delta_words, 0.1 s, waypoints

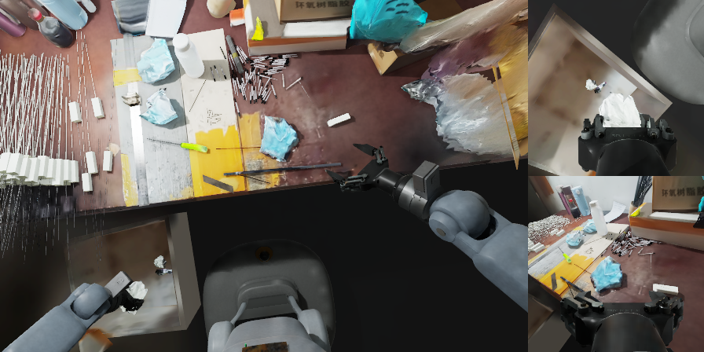R 194 792 124, -61 63 48, 73 21 65, 103. L -434 1159 -304, 5 98 -19, 73 -17 -66, 60. Camera 1646, 1 100 10, 100 -1 0

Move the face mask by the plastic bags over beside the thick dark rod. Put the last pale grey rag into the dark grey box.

R right 25 down 5 near 5 tipaway 2 ccw 4 tipright 1 open 1 L left 12 down 41 near 4 tipaway 1 ccw 1 tipleft 2 close 6
